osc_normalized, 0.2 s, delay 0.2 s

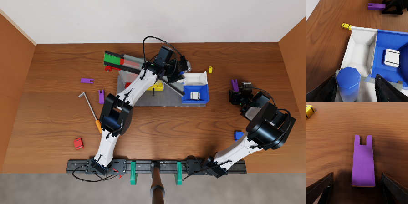R 415 -468 14, 81 4 -58, 3 -100 -2, 63. L 461 -135 147, 22 -74 -64, -97 -19 -11, 51. Camera 49 9 891, 32 1 -95, 0 -100 -1

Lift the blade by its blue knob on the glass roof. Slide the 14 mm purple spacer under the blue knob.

[0.001, 0.000, -0.003, 0.004, 0.000, 0.005, -0.33, -0.001, -0.003, -0.003, 0.000, 0.008, 0.000, -0.04]
